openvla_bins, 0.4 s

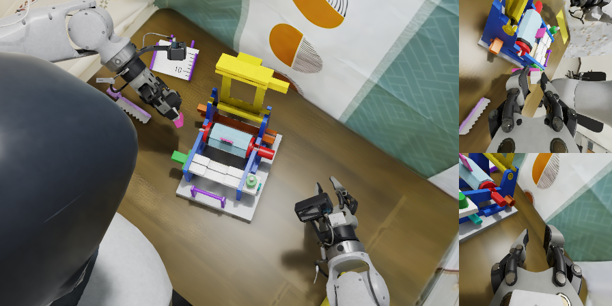R 213 67 989, -13 -83 54, 85 -37 -36, 31. L -129 -93 1021, 63 68 38, 8 43 -90, 20. Camera 1105, 0 -33 -94

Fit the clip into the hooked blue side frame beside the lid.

128 128 128 128 128 128 66 141 111 119 83 124 88 0
